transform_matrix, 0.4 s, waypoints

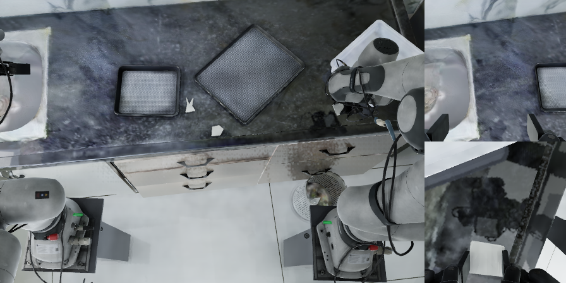R 417 -471 68, -9 4 -100, -91 -41 6, 39. L 349 518 406, 49 -1 -87, -2 -100 0, 89. Camera -148 -22 1326, 32 0 -95, 3 -100 1
right matrix: 0.403 -0.911 -0.086 0.417 -0.913 -0.407 0.036 -0.471 -0.068 0.064 -0.996 0.068; gripper: 0.039
left matrix: 0.873 -0.023 0.487 0.349 -0.020 -1.000 -0.012 0.518 0.487 0.001 -0.874 0.406; gripper: 0.089

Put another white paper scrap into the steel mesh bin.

right matrix: 0.323 -0.934 -0.152 0.269 -0.941 -0.334 0.052 -0.528 -0.099 0.126 -0.987 0.027; gripper: 0.001
